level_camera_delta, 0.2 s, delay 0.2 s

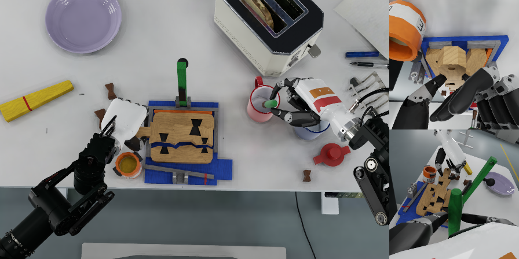R 160 1029 289, -90 43 2, -11 -28 95, 15, tips -49 112 194, -57 151 212, -54 106 159, -75 108 152, -95 111 146. L -115 1178 263, 55 83 -8, 9 3 100, 21, tips 34 115 188, 39 170 196, 42 129 142, 58 138 132, 77 145 123. Camera 1260, 0 97 22, 100 0 0

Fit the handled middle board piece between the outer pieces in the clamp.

R500541510504502497485t500500500i500499500 L501523500502500495479t500500500i500500500r500500500
